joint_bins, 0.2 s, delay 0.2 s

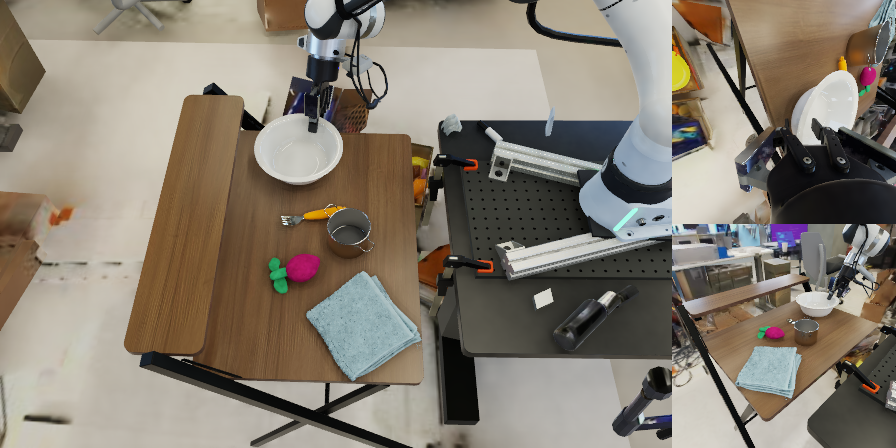R joints -38 56 13 -81 25 124 -32, 646 -213 55, 11 53 -84, 22 81 54, 45. Camera 546 689 1057, 3 -53 -85, -100 -6 0

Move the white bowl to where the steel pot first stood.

128 128 128 128 128 128 128 13
